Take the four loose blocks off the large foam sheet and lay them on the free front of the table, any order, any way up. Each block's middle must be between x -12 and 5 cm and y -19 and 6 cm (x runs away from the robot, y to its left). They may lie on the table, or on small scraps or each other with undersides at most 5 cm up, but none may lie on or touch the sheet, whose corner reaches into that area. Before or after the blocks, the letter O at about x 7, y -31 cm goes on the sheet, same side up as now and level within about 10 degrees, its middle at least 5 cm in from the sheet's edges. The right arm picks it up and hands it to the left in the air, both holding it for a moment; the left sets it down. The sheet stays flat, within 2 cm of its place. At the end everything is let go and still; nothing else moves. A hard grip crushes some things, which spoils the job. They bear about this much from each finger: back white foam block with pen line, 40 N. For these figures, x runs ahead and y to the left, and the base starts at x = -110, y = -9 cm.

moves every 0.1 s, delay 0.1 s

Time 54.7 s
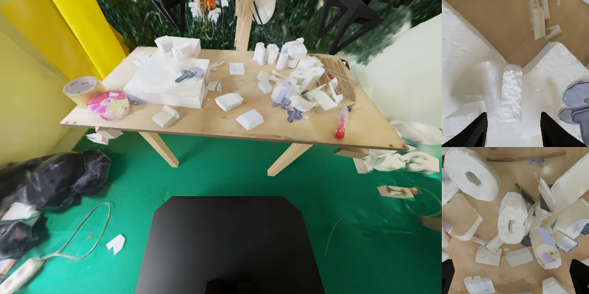C561 R565538351488599501489499401099e603476287 L464538382516598511559499419046e428485306

hold
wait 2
L502507502500501501500
L504515503499502501500
L505527504499503501500
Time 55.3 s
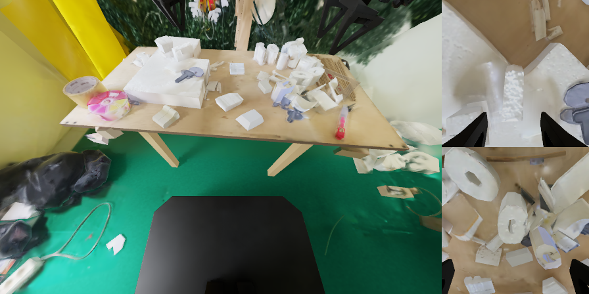C561 R565538351488599501489499401099e603476287 L464538383516598512558500419046e428485306

L505538504
L503539502
L503533502
L502524501
